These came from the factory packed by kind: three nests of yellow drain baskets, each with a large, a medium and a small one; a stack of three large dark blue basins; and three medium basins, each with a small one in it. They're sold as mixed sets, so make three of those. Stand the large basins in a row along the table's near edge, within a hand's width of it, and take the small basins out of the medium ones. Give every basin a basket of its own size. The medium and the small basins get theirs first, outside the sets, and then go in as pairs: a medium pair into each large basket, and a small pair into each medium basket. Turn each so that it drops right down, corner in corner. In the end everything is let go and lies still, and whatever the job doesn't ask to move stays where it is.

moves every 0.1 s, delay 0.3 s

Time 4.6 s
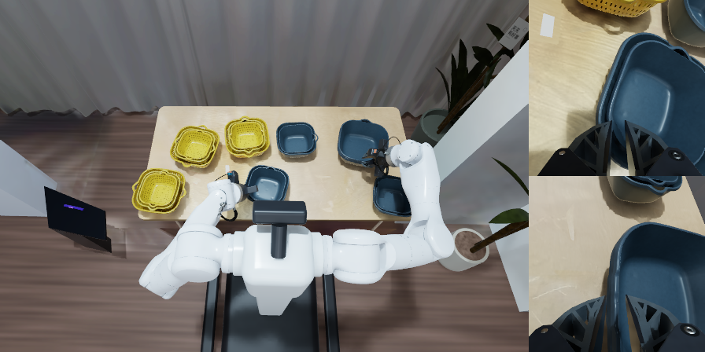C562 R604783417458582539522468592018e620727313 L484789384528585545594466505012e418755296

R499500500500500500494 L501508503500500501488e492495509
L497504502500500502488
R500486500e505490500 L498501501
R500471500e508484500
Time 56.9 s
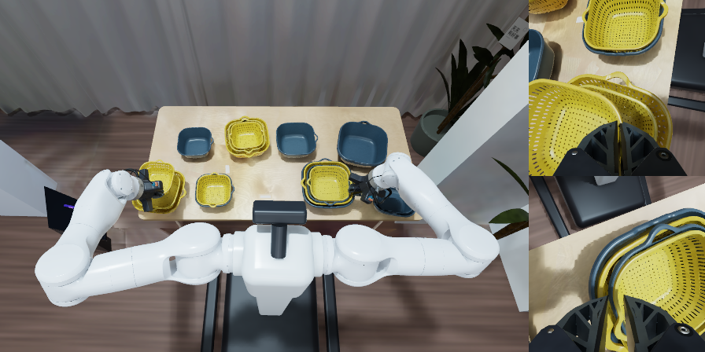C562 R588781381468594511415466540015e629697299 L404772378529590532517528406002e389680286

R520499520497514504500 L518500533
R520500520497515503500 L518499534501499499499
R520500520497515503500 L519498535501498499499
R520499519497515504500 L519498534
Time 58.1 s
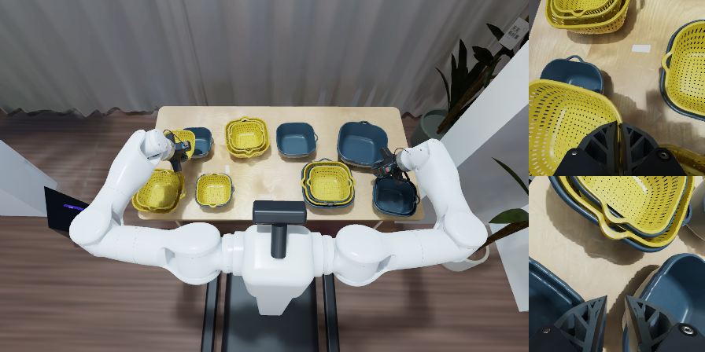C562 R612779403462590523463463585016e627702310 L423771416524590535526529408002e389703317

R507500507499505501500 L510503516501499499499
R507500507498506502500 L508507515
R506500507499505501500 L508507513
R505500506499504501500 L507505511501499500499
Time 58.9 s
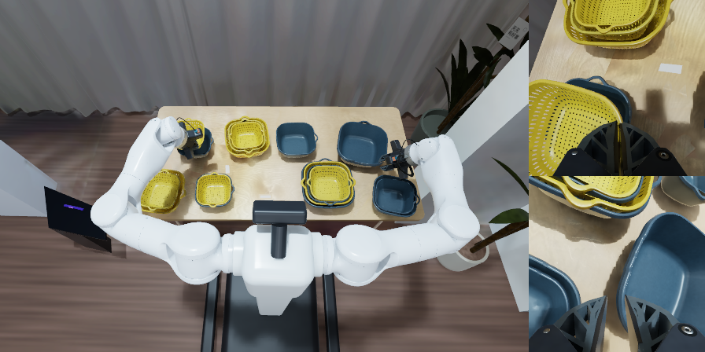C562 R620778410462588527482464592016e626704316 L431774431524590537529530409002e395711331

R503501503499502501500 L504503507
R502500503 L504502507
L503500504
L502499502
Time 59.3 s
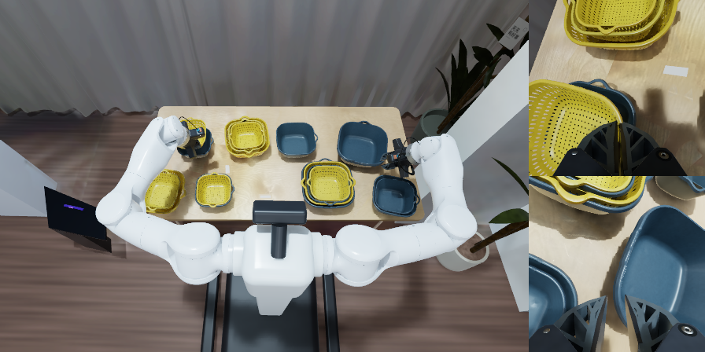C562 R622778411462588528486465593016e625706317 L433776433524590537529530409002e397713333

L501498502
L501498502
L501498501
hold
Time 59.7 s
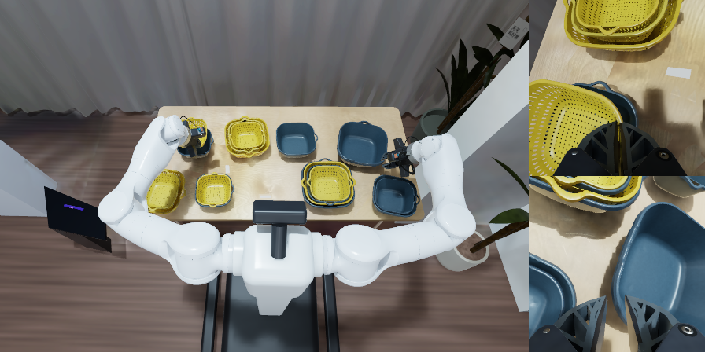C562 R622778411462588528487465593016e625706318 L433777434524590537529530409002e397714334

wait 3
R497509503
R494518507
R493520505
R495517503
R497512501 L499512501498501499499
R496510500 L498524501496502499499
R499506500499500500483 L499530499495502499499
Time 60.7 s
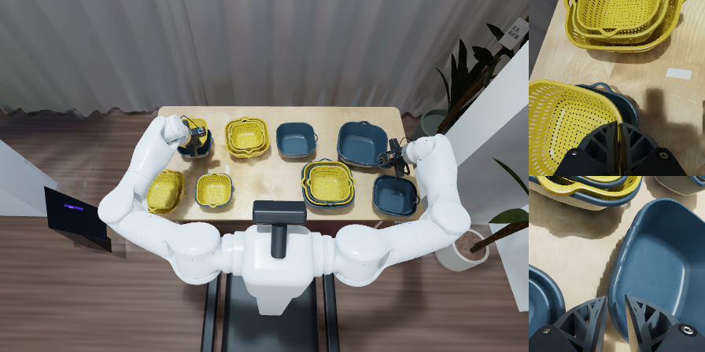C562 R620784414461588528487465593016e623708321 L434776434524590537529530409002e398714335

R500504499499499500483 L501528499496502499499
R501501499499500500495 L501524499
L501522498
R500486499 L501516498
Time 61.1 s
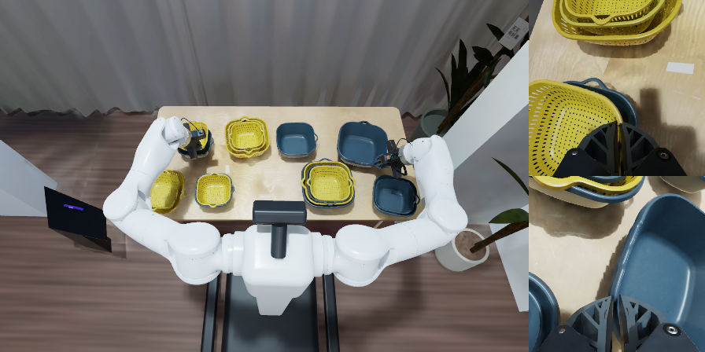C562 R619786415461588527487465593003e623709322 L433784435526591533527526407002e400716337

R500471499 L501512498
R500472502 L501507499
R496473501 L501505499499500500514
R492469497501499500499 L501503499499500500510
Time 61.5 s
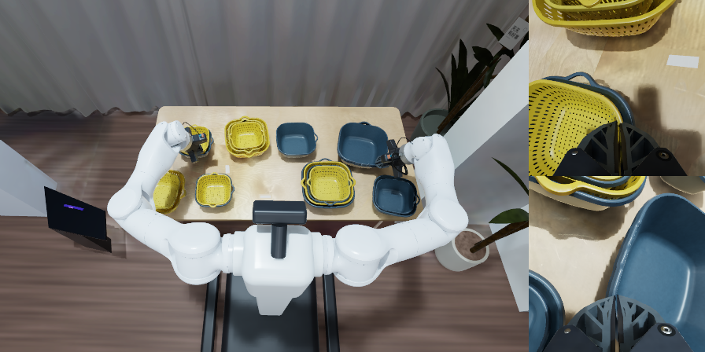C562 R619783414461589526487467593001e623708322 L433791435526591532527525407002e401718338

R492464498 L501503499500500500506
R484472494 L498493495
R476478490501498500499 L495483491
R470487486501497500499 L489479488500501501500
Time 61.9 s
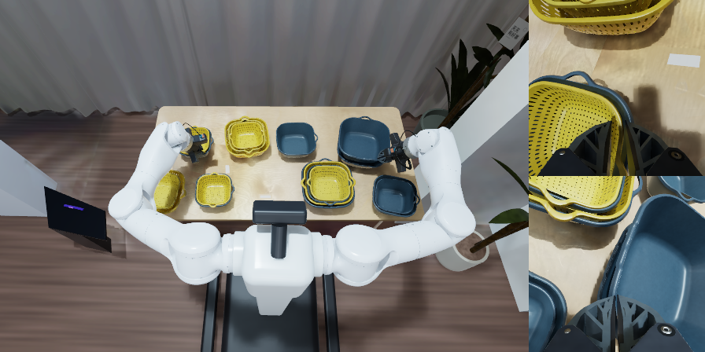C562 R617772413461588526486466593001e625705319 L433792435526591532527525407012e401719338

R469492485 L487480487500502501500
R468498484500497500499 L486485484500503501500
R467500483500497500499 L485489482501504502500
R467501483500498500499 L483494480501505503500
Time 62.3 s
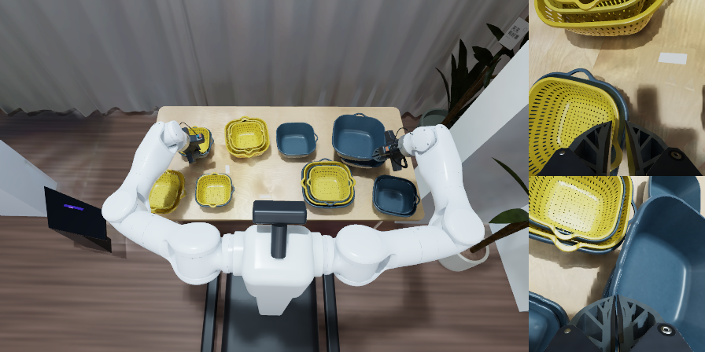C562 R607764409461588527485465593001e627702313 L430786431526591531525525406012e398716334

R468501482500497500499 L483497478500505503500
R468501483500497500499 L483499478500505503500
R468500483500498500499 L483500478500505503500
R468500483500497500499 L482501478500505503500
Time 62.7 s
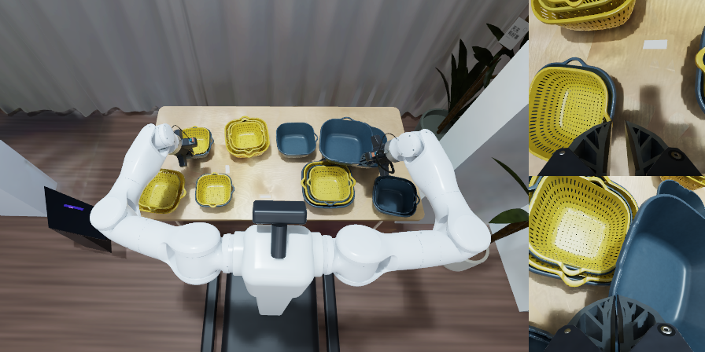C562 R592763403460588526481465592001e628700308 L423781423525592531517527405012e393711327

R468501483 L483502478500505503500
R468501483500498500499 L483502478500505503500
R468501482500497500499 L483502478500505503500
R468501483 L482501478500505503500
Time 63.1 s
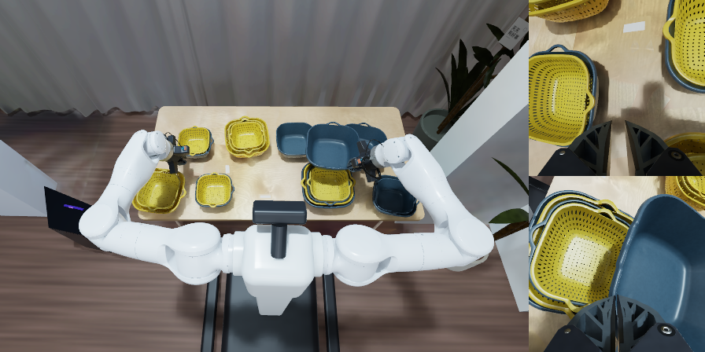C562 R581763398460588525479465591001e628699306 L417781416524592530509529405012e390707320

R468501483500498500499 L483501478500506503500
R468500483500497501499 L482501478500505503500
R467500483500497501499 L482502478500505504500
R467501483500497500499 L482502478500505504500
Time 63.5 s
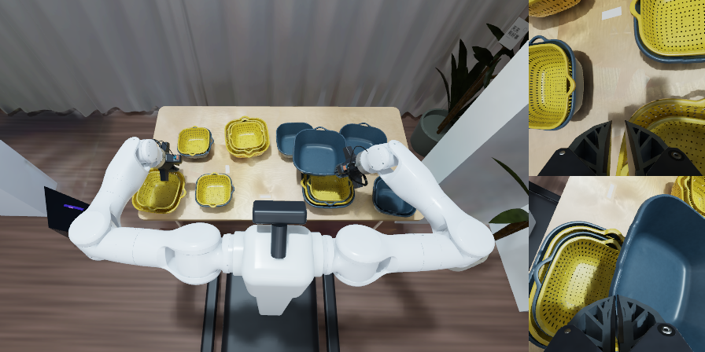C562 R567764391459588524477465591001e628699305 L411781408523593529499530405012e388702313

R467501482500497500499 L483501478500505503500
R467500483500497500499 L482501477500505503500
R467500483 L481501477500505504500
R467500483500497501499 L482501478500505504500
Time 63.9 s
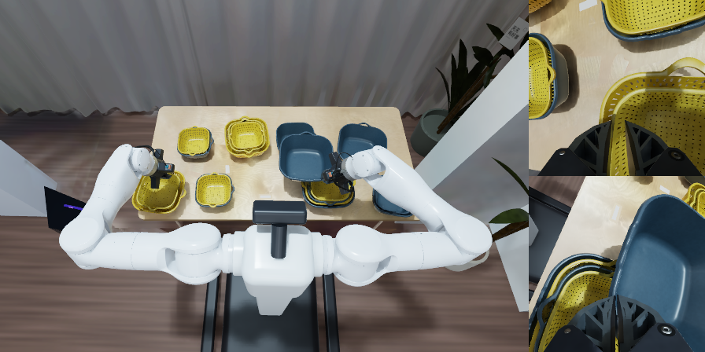C562 R554764385458588523474464590001e628700308 L404781400521593528490531405012e386697307

R467500483500497501499e495515515 L483501478500505503500
R468502483500497500499e493518517 L482501478500505503500
R466502482500497501499 L482501477500505504500
R468506483 L482501477500505504500
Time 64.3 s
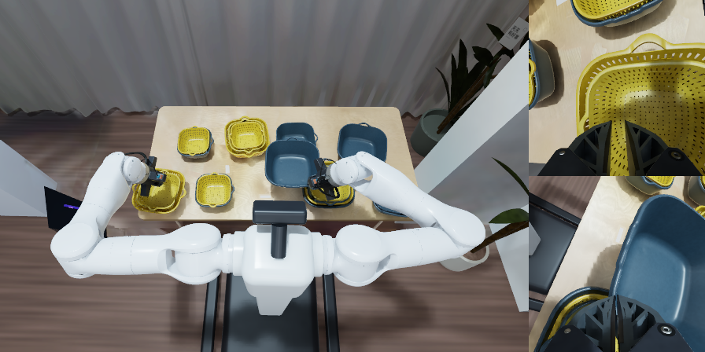C562 R541764380457588522472464589001e626703313 L397781392519594528481532407012e386691301

R469510483500497500499 L483501477499505503500
R474519484499497500499 L482501478499505503500e504482493
R479523488 L483501480500505503500e504482494
R488517492 L488502484499503503500
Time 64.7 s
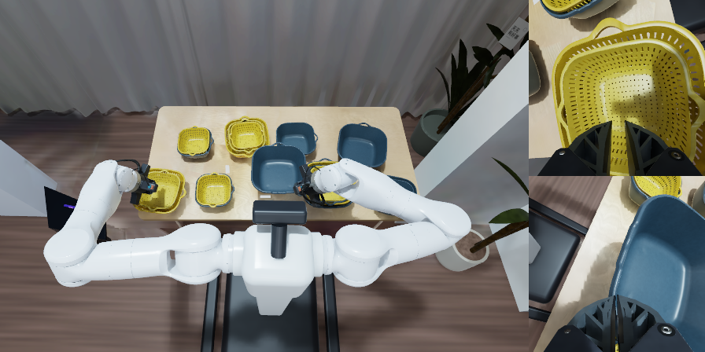C562 R528765374457588521469464588001e623710320 L390781384517595527472531409012e387685295

R495516495 L489502485499503502500
R498517499 L490501485500504502500
R499518497 L487501485500503502500
R499514498 L490500488500502502500
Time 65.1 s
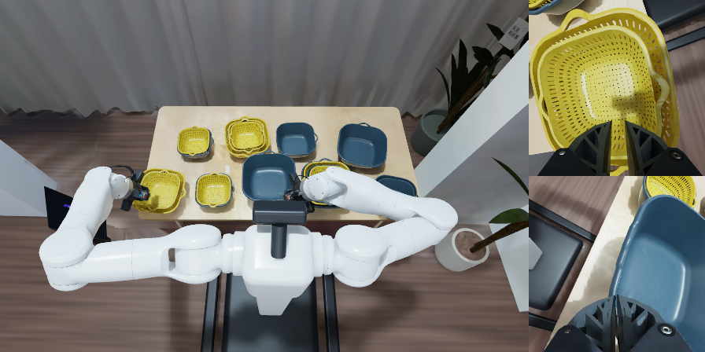C562 R521773370456588520468464588001e620715325 L385781378516595527465531412012e388680293

R499511498 L491500490500501502500
R499509499 L494500491500502501500
R499508499 L495501492
R499508499 L494501493500501501500
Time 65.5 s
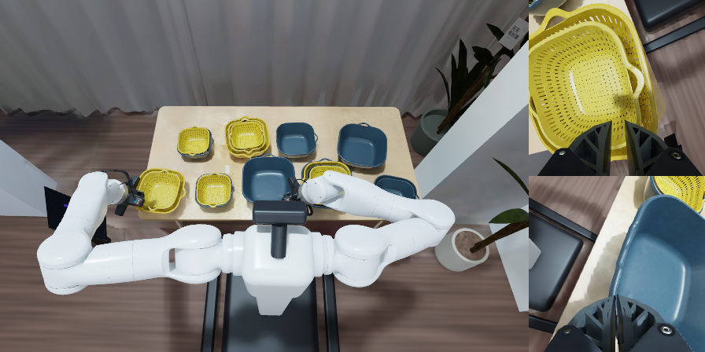C562 R520779370456588520468464588001e620717325 L381781374514595527460531414012e389677291

R499508499 L493501493500502501500
R499508499 L494500493
R499505499 L496500495
L498501497
